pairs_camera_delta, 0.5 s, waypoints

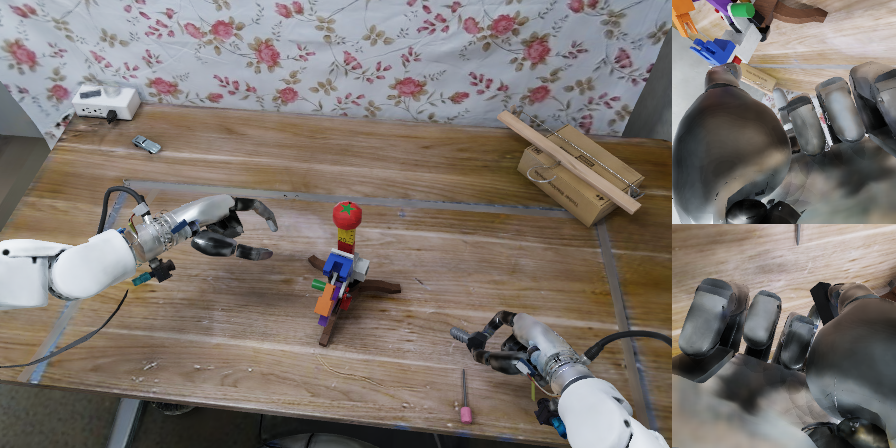R 226 193 839, -68 9 73, -62 46 -64, 11, tips 34 -148 240, 32 -169 241, 29 -143 144, 51 -138 138, 63 -148 117. L -112 29 861, 78 49 40, 10 -72 68, 45, tips -47 143 231, -45 197 231, -14 157 133, 6 159 130, 23 168 117. Camera 891, 0 -60 -80

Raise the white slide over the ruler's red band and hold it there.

R: position x=-91 y=-102 z=+9 rotation rx=-2.8 ry=-16.6 rz=-2.8 grip=-11 | L: position x=+63 y=+35 z=+39 rotation rx=+5.3 ry=+18.6 rz=-13.9 grip=+5 thumb thumb_x=-1 thumb_y=-1 thumb_z=+0 index index_x=+0 index_y=+1 index_z=+0 middle middle_x=+0 middle_y=+0 middle_z=+0 ring ring_x=+0 ring_y=+0 ring_z=+0
